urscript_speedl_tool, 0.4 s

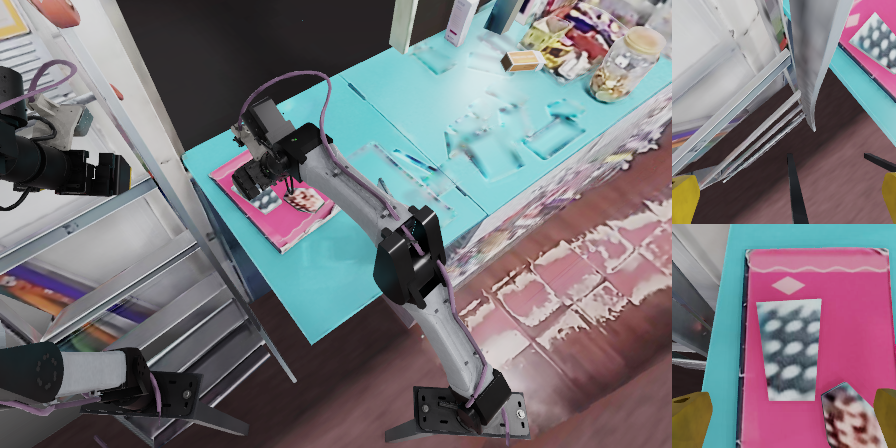R -139 691 525, -40 82 42, 72 0 69, 86. L -379 527 384, 3 89 46, 100 -2 -3, 94. Camera 827, 2 86 50, 100 -2 0

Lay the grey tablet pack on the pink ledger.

speedl(in_tool([0.000, 0.000, -0.003, 0.01, -0.01, 0.00]), a=5) # right
rq_move(22) # right
speedl(in_tool([0.000, 0.000, 0.000, 0.00, 0.00, 0.00]), a=5) # left
rq_move(0) # left
